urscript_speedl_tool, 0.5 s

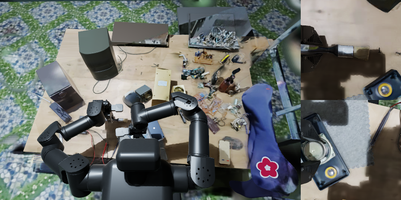R -96 1208 276, -7 100 -1, -14 0 99, 43. L -285 1231 404, 0 100 0, 1 0 -100, 18. Camera 1244, 0 91 41, 100 1 0

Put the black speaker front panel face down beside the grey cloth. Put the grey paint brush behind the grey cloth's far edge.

speedl(in_tool([0.002, 0.000, -0.079, 0.00, 0.00, 0.00]), a=5) # right
rq_move(255) # right
speedl(in_tool([0.004, 0.000, -0.031, 0.00, 0.00, 0.00]), a=5) # left
rq_move(255) # left
